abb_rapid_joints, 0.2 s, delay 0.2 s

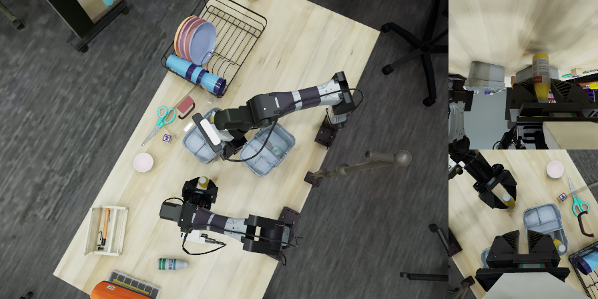R joints 39 108 106 -57 -11 -17, 350 88 212, 28 48 -83, 87 -50 0, 21. L joints 14 107 75 -58 40 -90, 357 213 83, 16 -62 -77, 97 25 -1, 40. Camera 239 257 1244, 9 -16 -98, -90 -45 -1
T_ROB_R: MoveAbsJ [39.5,107.8,106.4,-56.7,-11.1,-17.5], vmax, fine, tool0;
T_ROB_R: g_MoveTo 20.7;
T_ROB_L: MoveAbsJ [14.5,107.3,75.2,-58.4,40.2,-90.1], vmax, fine, tool0;
T_ROB_L: g_MoveTo 39.8;

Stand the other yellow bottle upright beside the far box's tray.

T_ROB_R: g_MoveTo 19.9;
T_ROB_L: MoveAbsJ [14.3,108.1,73.3,-54.1,39.8,-90.3], vmax, fine, tool0;
T_ROB_L: g_MoveTo 0.0;
